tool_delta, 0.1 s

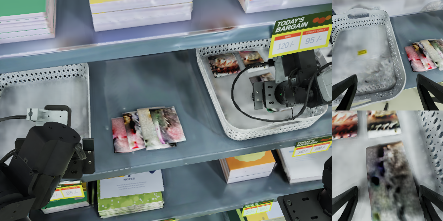R 282 678 584, -8 77 63, 99 0 12, 93. L -204 571 362, -3 58 82, 100 3 2, 92. Camera 695, 0 79 62, 100 0 0

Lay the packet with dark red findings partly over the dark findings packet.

R491502504499496499501 L499507499495499500501
